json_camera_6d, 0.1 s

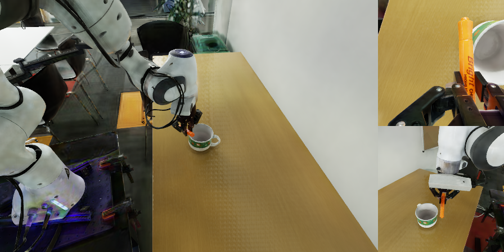R -6 23 818, 4 68 73, 84 -42 34, 18. Camera 761, 1 -70 -72
{"arm": {"position": [-0.006, 0.023, 0.818], "rotation": [-0.541, -0.600, 0.589, 0.840, -0.422, 0.342], "gripper": 0.018}}

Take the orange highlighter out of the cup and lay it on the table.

{"arm": {"position": [-0.031, 0.057, 0.828], "rotation": [-0.324, -0.784, 0.530, 0.946, -0.267, 0.183], "gripper": 0.000}}
